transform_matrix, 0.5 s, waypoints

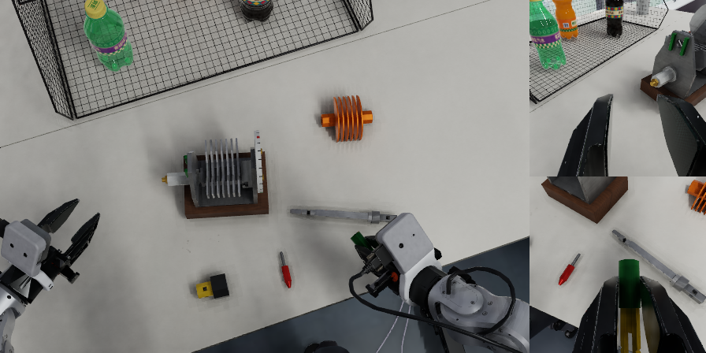R 234 -139 108, 66 44 -61, 50 -86 -8, 14. L 336 221 126, 72 -67 -20, -68 -73 -1, 31. Camera 87 22 917, 31 -5 -95, -17 -99 0
right matrix: 0.561 0.500 0.660 0.234 0.253 -0.863 0.438 -0.139 0.788 -0.078 -0.610 0.108; gripper: 0.014
left matrix: 0.138 -0.683 0.718 0.336 -0.141 -0.731 -0.668 0.221 0.980 -0.009 -0.197 0.126; gripper: 0.031

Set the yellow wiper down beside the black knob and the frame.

right matrix: 0.317 0.896 0.311 0.253 0.575 -0.442 0.688 0.039 0.754 -0.040 -0.656 0.070; gripper: 0.000
left matrix: 0.139 -0.681 0.719 0.336 -0.140 -0.732 -0.667 0.221 0.980 -0.008 -0.197 0.126
